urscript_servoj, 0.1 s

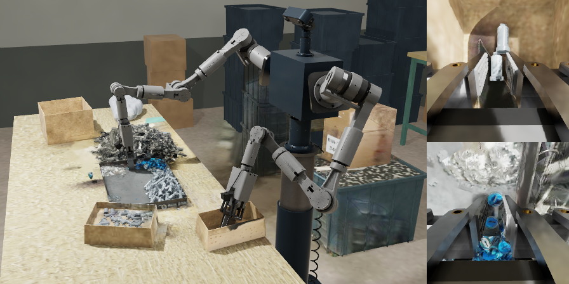R joints -37 88 109 -48 6 104 1, 594 -297 19, -8 0 -100, 0 -100 0, 17. L joints 59 88 -55 -115 -6 118 -60, 413 355 28, 40 19 -90, 11 -98 -16, 22. Camera 942 1674 845, -32 -88 -34, -94 35 0
servoj([-0.6440, 1.5300, 1.8938, -0.8330, 0.1039, 1.8147, 0.0255]) # right
rq_move(201) # right
servoj([1.0354, 1.5383, -0.9568, -1.9995, -0.1112, 2.0571, -1.0516]) # left
rq_move(185) # left

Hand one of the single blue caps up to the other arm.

servoj([-0.6391, 1.5274, 1.8953, -0.8529, 0.1054, 1.8400, 0.0254]) # right
rq_move(213) # right
rq_move(184) # left
